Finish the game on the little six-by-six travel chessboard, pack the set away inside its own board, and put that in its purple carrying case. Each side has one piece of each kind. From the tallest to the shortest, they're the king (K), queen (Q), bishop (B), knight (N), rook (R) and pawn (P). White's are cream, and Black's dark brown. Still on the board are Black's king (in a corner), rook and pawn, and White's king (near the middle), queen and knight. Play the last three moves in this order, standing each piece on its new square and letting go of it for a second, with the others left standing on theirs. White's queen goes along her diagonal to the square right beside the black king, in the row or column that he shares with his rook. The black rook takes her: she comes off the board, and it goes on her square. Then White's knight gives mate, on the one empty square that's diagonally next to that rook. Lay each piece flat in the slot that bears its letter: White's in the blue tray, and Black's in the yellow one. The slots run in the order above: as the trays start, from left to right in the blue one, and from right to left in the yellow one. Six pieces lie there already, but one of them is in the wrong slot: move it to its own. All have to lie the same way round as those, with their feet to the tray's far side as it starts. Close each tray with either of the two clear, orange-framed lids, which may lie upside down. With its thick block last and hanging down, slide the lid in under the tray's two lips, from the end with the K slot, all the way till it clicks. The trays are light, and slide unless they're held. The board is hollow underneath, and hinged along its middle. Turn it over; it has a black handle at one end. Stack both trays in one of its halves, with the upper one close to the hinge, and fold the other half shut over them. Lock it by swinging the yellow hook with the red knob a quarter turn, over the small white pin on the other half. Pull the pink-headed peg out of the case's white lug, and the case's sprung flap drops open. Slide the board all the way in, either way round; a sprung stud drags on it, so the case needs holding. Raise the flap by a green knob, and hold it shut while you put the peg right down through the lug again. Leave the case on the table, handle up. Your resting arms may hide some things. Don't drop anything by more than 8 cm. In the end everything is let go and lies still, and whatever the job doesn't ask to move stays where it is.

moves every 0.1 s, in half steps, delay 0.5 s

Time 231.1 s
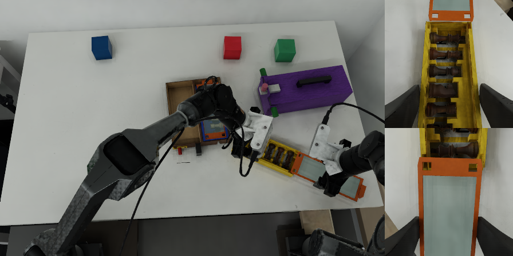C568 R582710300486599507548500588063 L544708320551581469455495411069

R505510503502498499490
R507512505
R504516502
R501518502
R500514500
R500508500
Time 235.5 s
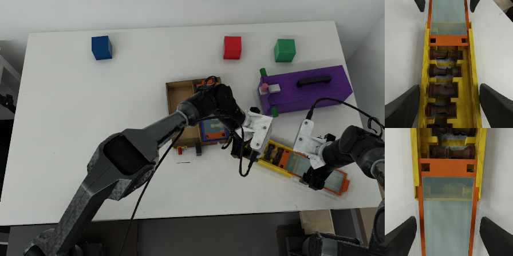C568 R574713304487599507546500589074 L544708320550581469454494411069

R574500457501516504460
R575502459501516504460
R576504460501516504473
R568504466501514504491
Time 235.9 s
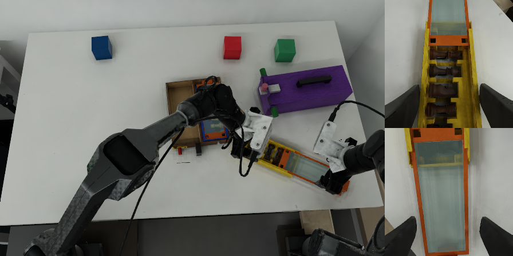C568 R585709301487599510554499584067 L544708320550581469454494411069

R542520478501508504500
R518538487
R500540497
R490536501
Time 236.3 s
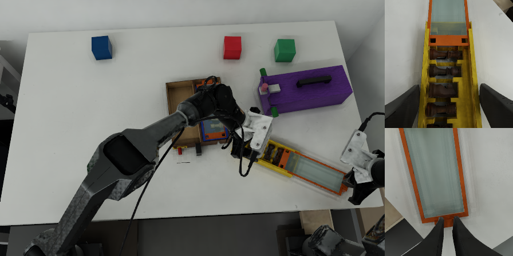C568 R599709294487598512563499578004 L544708320550581469454494411069

R480522504
R472512507
R466502510
R465496511
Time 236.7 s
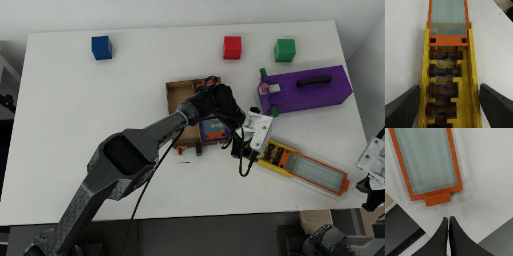C568 R606712291486598514566499575000 L544708320550581469454494411069

R459494513
R445496515
R432502515498502507500
R425504516496502508500 L503500495
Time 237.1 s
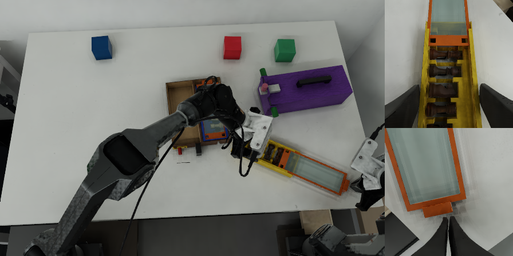C568 R603715293486598514566499575000 L544708320550581469454494411069

R421506514498502510500 L506500492
R414508512496502511500 L511500485
R412510510495502512500 L514500483
R410510510493504514500 L516500479
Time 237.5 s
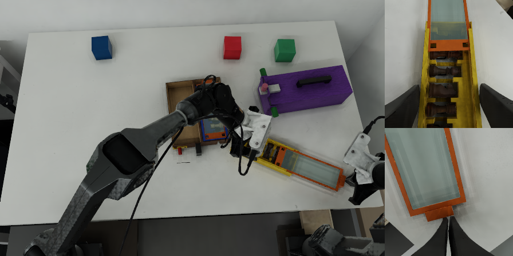C568 R600714296489598515566496575000 L543708321550581469455494411069

R411510509493504514500 L516500479
R432508509496506508500 L513500481
R457506507498504504500 L508500488
R470506507 L503500495
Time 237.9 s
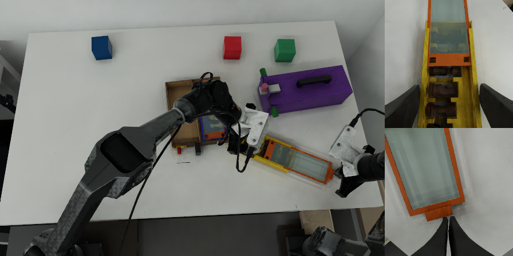C568 R594713301491598517565493576000 L541708323550582470456494410069

R475506508
R479506509
R487506506
R489506506
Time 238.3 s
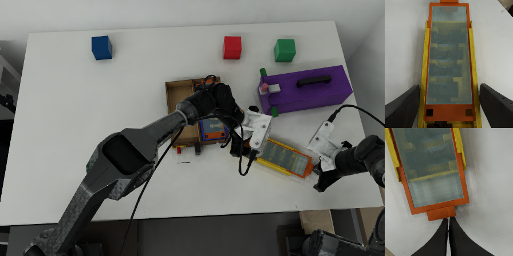C568 R579714303485598514566499576000 L543708321550581470455495411069

R488504507
R485504510
R485504510
R492504509
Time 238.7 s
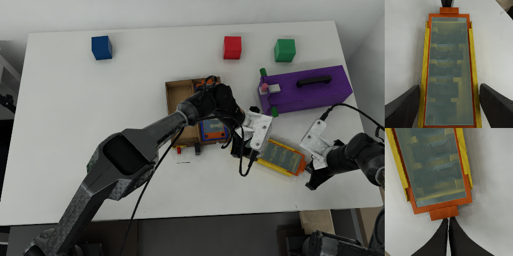C568 R576714304485598513566500575000 L544708320550581469455495411069

R498502510
R498502510
R496502508
R496500508
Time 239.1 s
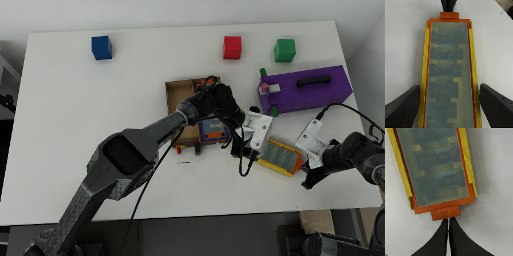C568 R573715305485598512566501575000 L544708320550581469455495411069

R498500510
R496500508
R496500508
R497500505
R497500505
R497498505
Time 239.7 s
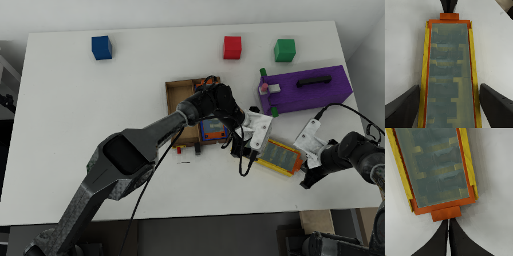C568 R573715305485598512566501575000 L544708320550581469455494411069

R498498504
R498498504
R497498505
R497498505
R498498504
R498498504
R498498504
R512496498
R526494491
R532466489 L502488499
R534440485 L502474499
R524448485 L500446500505500496490
R517472483 L497418505509500492490
R513490484 L492416512511498491490
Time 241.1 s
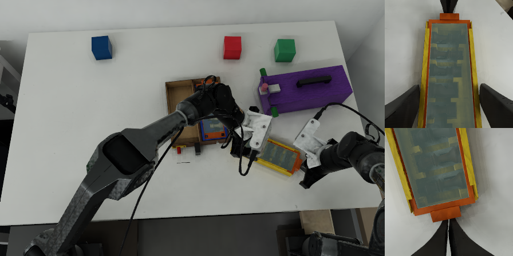C568 R573715305485598513566500575000 L543708320550581469455494411069

R511496488 L488396517511494488490
R511496491 L487388519514490488490
R511496491 L477396522509478498490
R509496492 L469406526505466506490
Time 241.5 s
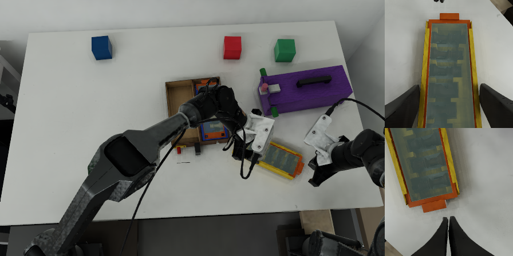C568 R576709305484598515567499574000 L545707318550581469453495412069

R506498495 L461424528499456514490
L457436530498450517490
L456444534498446517490
L455448537500444516490
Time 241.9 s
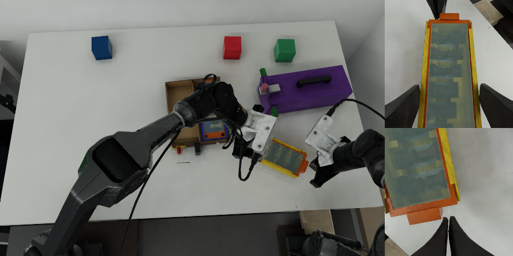C568 R577708305484598515567500574000 L544698317552581471452499412069

L458452540503444513490
L458454543505442512490
L457458546506442511490
L457460549508442509490
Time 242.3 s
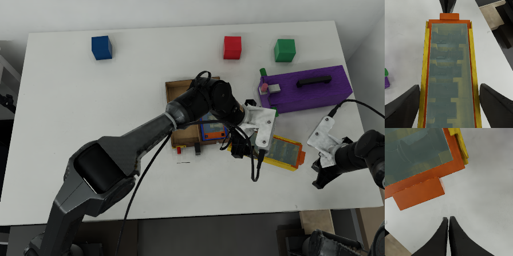C568 R578708304485598514567500574000 L538689317547585479470493405069

L457462551509442508490
L457464554512440505490
L456468557514440504490
L458470559515440503490
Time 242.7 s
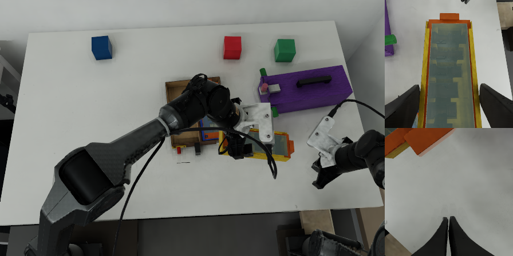C568 R578708304485598514567500575000 L531686317541590487497488401069

L459472560517442502490
L460472562517442502490
L460474565521442501490
L460474565523442499490
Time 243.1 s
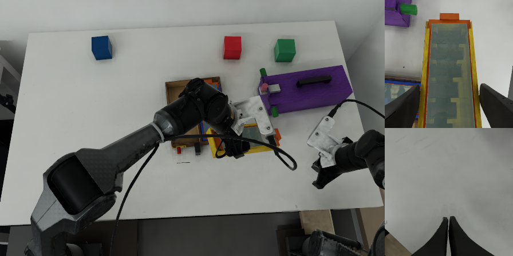C568 R578708304485598514567500575000 L525684318534594496525487404069

L461476566524444498490
L461478569524444498490
L462478570529444497490
L462480570529446497490
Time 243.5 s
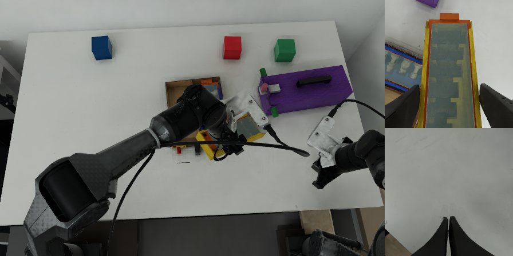C568 R578708304485598514567500575000 L518685320527596506552490415069

L465480571532448494490
L465480571533448493490
L466482572535448492490
L469482572536450493490
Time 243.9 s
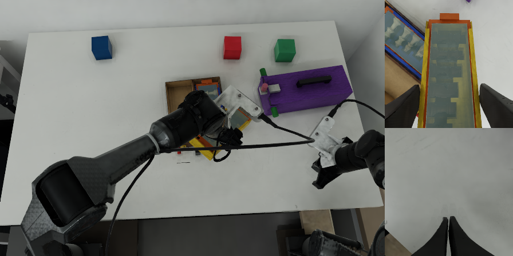C568 R578708304485598514567500575000 L514686322521597514572494431069

L472486573538452492490
L472490573539454491490
L478490565533470493490
L482490562532474494490
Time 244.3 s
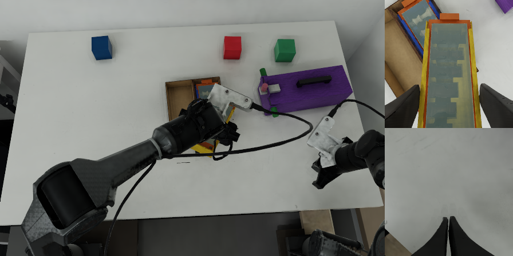C568 R578708304485598514567500575000 L508689326513595527591500459069

L485488560532478494490
L485488560532478494490
L486484556529486497490
L488484554530488498490
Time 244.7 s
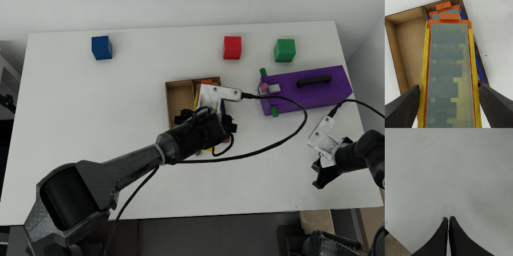C568 R578708304485598514567500575000 L505691329507592539599499485069

L489484553530488498490
L489486556531486497490
L489486556530484496490
L488482551527492498490
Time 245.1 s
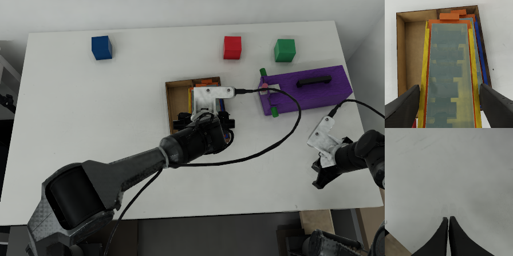C568 R578708304485598514567500575000 L503693331504589546600496500069

L490476547523498502490
L490472545522504505490
L490470545521504506490
L490470545521506506490
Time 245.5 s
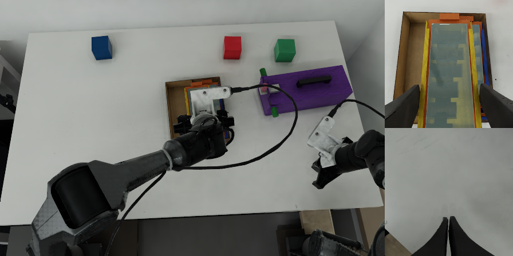C568 R578708304485598514567500575000 L503696332502585552599492510069

L492470543519506507490
L494472539518506506490
L493476532515504506490
L495480525511504504490
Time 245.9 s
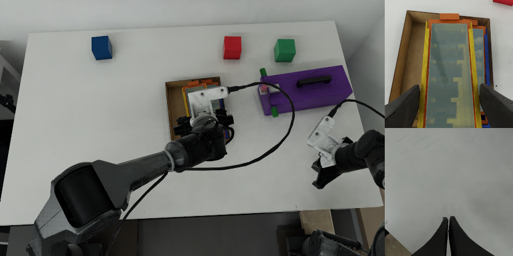C568 R578708304485598514567500575000 L503697333501584554598489515069

L498486517508504504490
L501490510
L501494504
hold
